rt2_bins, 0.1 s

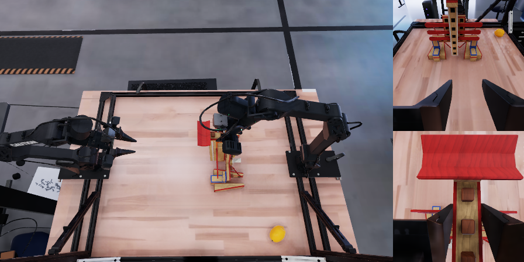R 23 -64 283, 0 49 -87, 100 0 -1, 31. L -3 241 253, -2 -88 -48, -100 1 1, 37. Camera -301 15 1024, 42 0 -91, -1 -100 0

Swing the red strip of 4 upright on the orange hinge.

0 128 126 128 128 128 128 255 128 128 128 128 128 128 137
